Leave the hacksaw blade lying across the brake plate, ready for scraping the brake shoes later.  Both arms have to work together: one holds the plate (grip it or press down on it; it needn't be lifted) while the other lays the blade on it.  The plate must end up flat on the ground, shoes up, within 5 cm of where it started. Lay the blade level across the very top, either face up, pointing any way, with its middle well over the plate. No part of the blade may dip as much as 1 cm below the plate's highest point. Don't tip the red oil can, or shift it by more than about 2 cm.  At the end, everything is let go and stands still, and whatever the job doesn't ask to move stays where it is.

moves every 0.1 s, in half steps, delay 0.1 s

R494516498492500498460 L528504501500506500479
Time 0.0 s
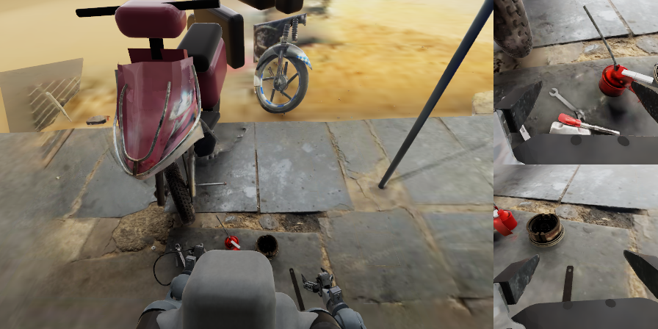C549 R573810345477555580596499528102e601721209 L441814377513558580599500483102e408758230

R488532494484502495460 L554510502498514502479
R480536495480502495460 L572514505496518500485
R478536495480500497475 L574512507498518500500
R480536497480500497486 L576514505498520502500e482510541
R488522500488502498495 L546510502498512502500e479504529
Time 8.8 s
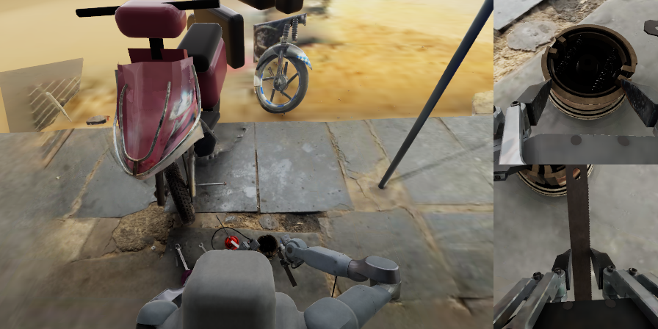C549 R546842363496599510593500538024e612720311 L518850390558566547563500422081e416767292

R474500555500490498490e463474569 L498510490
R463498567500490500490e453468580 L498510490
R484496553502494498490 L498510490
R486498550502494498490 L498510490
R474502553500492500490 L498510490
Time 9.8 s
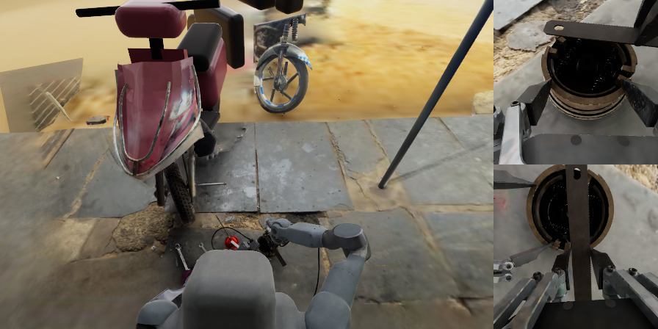C549 R530843387494599509586501551024e591711336 L518850390558566547563500422081e416767292

R486502546502494498490e451480534 L498510490
R493504530e457476530 L498510490
R497510522 L498510490
R504518512500498498490 L498510490
R500520506 L498510490
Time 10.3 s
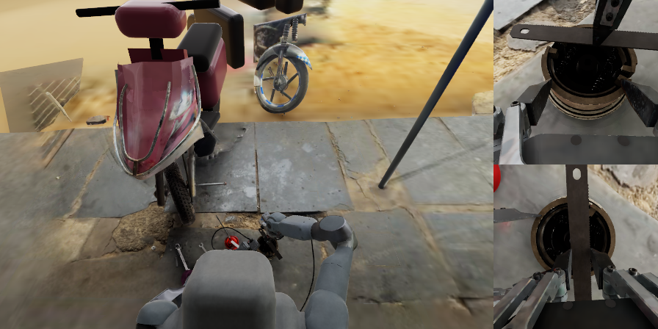C549 R527845394494599509584500554024e581708343 L518850390558566547563500422081e416767292

R500518504e469484519 L498510490
R500514504e465476523 L498510490
R508510510502496498490 L498510490
R506510508 L498510490
R502512502 L498510490
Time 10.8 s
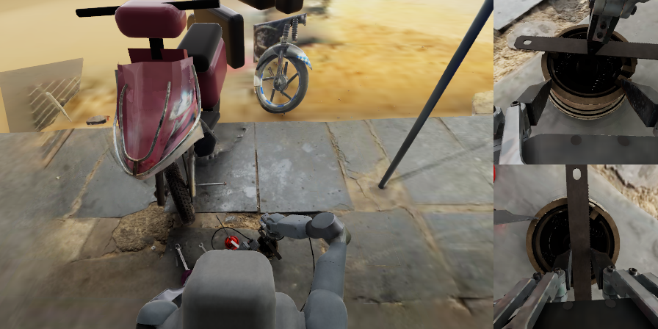C549 R527849395494599509583500555024e576707345 L518850390558566547563500422081e416767292

R498508500e480490509 L498510490
Re482488509 L498510490
L498510490
L498510490
L498510490
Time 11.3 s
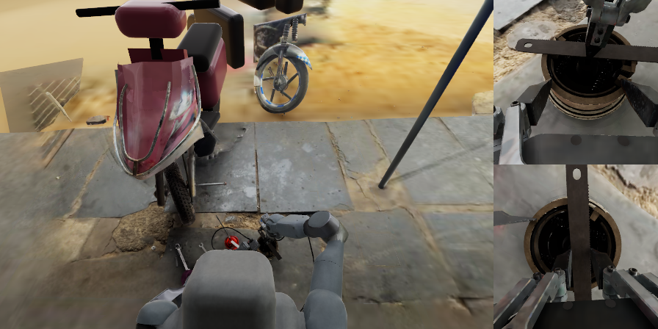C549 R527850395494599509583500555024e574706346 L518850390558566547563500422081e416767292

L498510490
L498510492
L498510490
R502500500500500498521 L498510490
R502500500500500500521 L498510492
R500500500500500500517 L498510490
R500500500500500500505 L498510490
L498510492
L498510490
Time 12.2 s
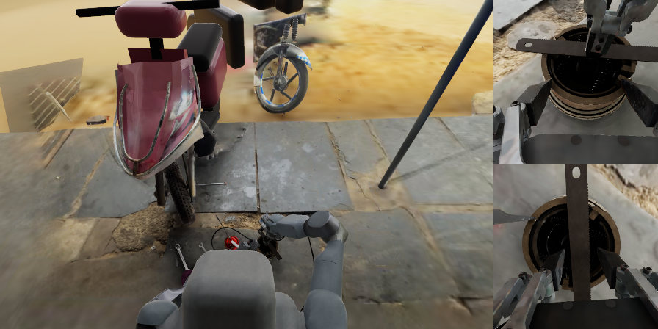C549 R527850395494599509583500555043e575704347 L518850390558566547563500422081e415767292

L498510490
R498480500 L498502492
R498460500 L498494490
R506434498 L494466488
R512418494e524420503 L492440490
R516424495e518418503 L494428494
R520438495 L492432494
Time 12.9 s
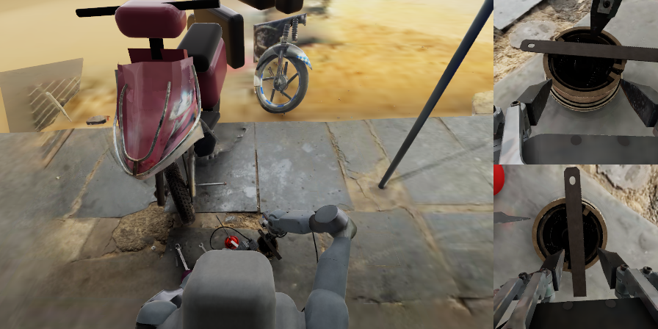C549 R530835395494599509583500555043e579695347 L516842387557568546563500422081e411766290

R514468493 L496462494
R504490494 L500482502
R498500494 L500496500
Re494494504 L502496500
Re494494504 L502496502
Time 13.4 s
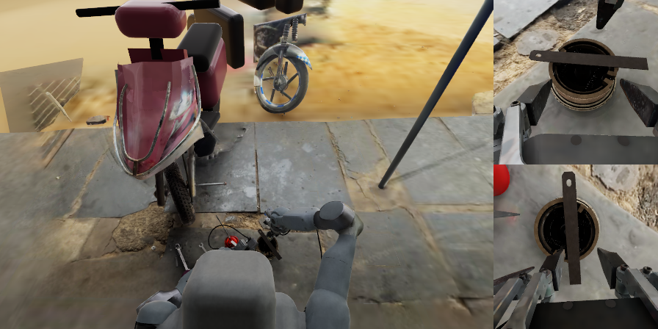C549 R532831394494599509584500555043e581688346 L515838386558567546562500422081e408765289

L500496502
R496498500 L500496502
R494498500 L500496502
R496500500 L500496502
L500496502
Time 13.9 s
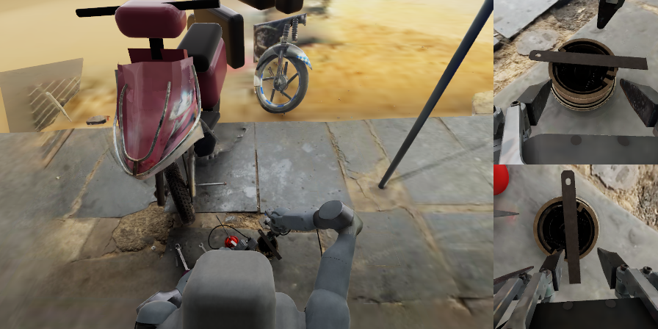C549 R532831394494599509583500555043e580688346 L515838386558567546562500422081e408765289

hold
hold
hold
hold
hold
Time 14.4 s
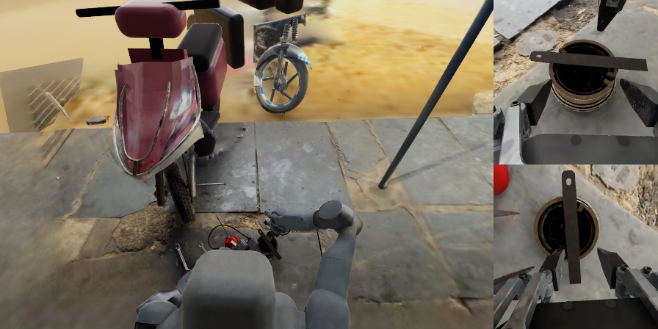C549 R532831394494599509583500555043e580688346 L515837386558567546563500422081e408765289

hold
hold
hold
hold
hold
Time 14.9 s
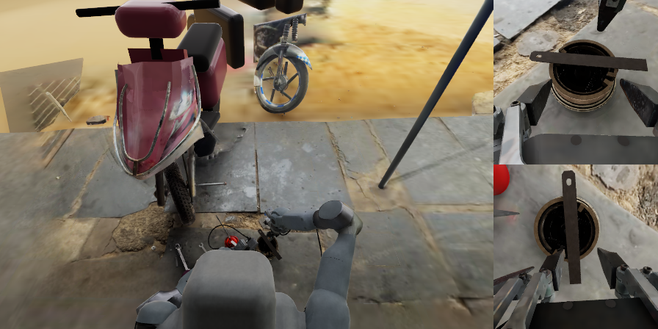C549 R532831394494599509583500555043e580688346 L515837386558567546563500422081e408765289

hold
hold
hold
hold
hold
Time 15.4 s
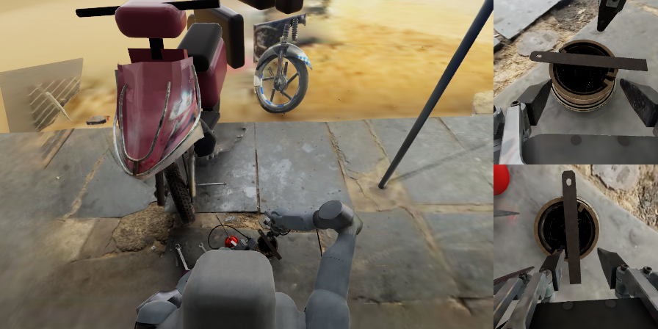C549 R532831394494599509583500555043e580688346 L515837386558567546563500422081e408765289

done
